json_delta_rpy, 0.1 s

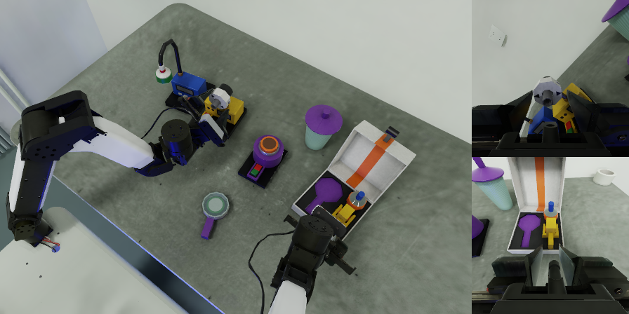R 398 -272 70, 76 -11 -64, -14 -99 0, 30. L 508 129 128, 99 13 -2, 6 -62 -78, 69. Camera 80 -241 821, 40 29 -87, 59 -81 0

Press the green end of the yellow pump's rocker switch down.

{"right": {"grip": 0.35}, "left": {"rotation": {"roll": 0.0, "pitch": 0.0, "yaw": 0.2}, "grip": 0.80}}
